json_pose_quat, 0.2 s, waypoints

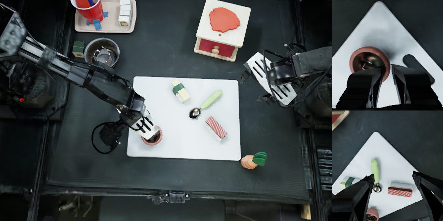R -6 -209 123, 15 14 -98, -71 -68 -20, 61. L -114 104 46, -12 -12 -99, 70 69 -17, 10. Camera -289 27 845, 28 2 -96, 4 -100 -1
{"right": {"position": [-0.006, -0.209, 0.123], "rotation": [0.094, -0.915, 0.389, -0.039], "gripper": 0.061}, "left": {"position": [-0.114, 0.104, 0.046], "rotation": [0.030, -0.384, -0.920, 0.077], "gripper": 0.010}}

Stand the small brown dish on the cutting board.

{"right": {"position": [-0.006, -0.209, 0.124], "rotation": [0.095, -0.915, 0.390, -0.039], "gripper": 0.062}, "left": {"gripper": 0.030}}
